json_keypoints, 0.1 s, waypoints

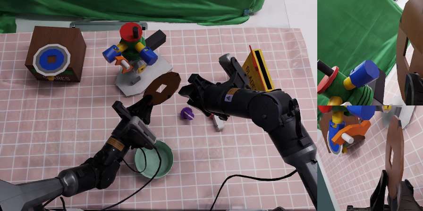R 290 -80 282, 40 59 -70, -36 -61 -71, 33. L 300 17 218, 85 -53 -3, -38 -57 -73, 3. Camera 10 -3 912, 37 -1 -93, 1 -100 1
{"right": {"points": [242.3, -151.1, 366.1, 299.5, -64.4, 300.4, 280.7, -96.6, 262.9]}, "left": {"points": [197.5, 79.7, 221.9, 295.2, 10.0, 209.8, 303.8, 23.0, 226.6]}}

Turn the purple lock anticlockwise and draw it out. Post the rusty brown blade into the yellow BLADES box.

{"right": {"points": [249.0, -142.5, 369.7, 305.7, -54.7, 305.2, 286.1, -85.1, 267.7]}, "left": {"points": [197.4, 79.6, 223.5, 295.5, 10.9, 211.6, 303.3, 22.3, 226.0]}}
